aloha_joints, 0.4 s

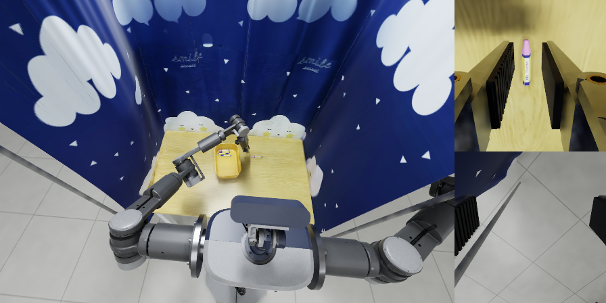R joints -10 35 62 -103 101 144 10, 343 -487 407, -3 2 -100, 65 -76 -4, 74. L joints -144 -104 147 -59 -40 84 -147, 610 1 102, 12 -27 -96, 99 2 12, 20. Camera -74 75 1154, 53 4 -85, 8 -100 0
[-2.509, -1.807, 2.562, -1.034, -0.697, 1.463, -2.560, 0.26, -0.183, 0.611, 1.090, -1.791, 1.755, 2.505, 0.167, 0.99]

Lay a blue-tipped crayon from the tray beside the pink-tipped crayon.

[-2.509, -1.761, 2.537, -1.069, -0.728, 1.499, -2.547, 0.28, -0.183, 0.611, 1.090, -1.791, 1.755, 2.505, 0.167, 0.99]
